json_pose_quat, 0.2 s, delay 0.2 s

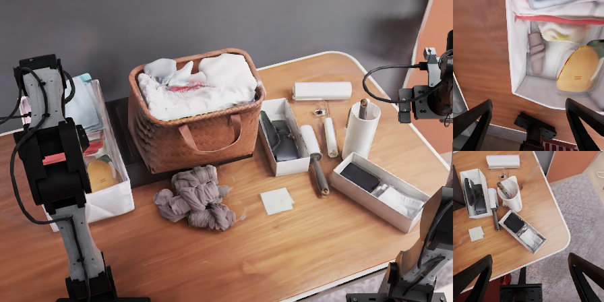R 269 -355 323, 47 0 -88, -1 -100 -1, 98. L 282 429 189, -7 18 -98, 40 -90 -19, 97. Camera -540 62 1116, 67 -1 -74, -2 -100 0
{"right": {"position": [0.269, -0.355, 0.323], "rotation": [0.001, -0.970, 0.006, -0.244], "gripper": 0.098}, "left": {"position": [0.282, 0.429, 0.189], "rotation": [0.097, -0.974, -0.206, 0.013], "gripper": 0.097}}

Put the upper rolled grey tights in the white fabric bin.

{"right": {"position": [0.269, -0.354, 0.323]}, "left": {"position": [0.282, 0.428, 0.193], "rotation": [0.099, -0.973, -0.207, 0.005], "gripper": 0.098}}
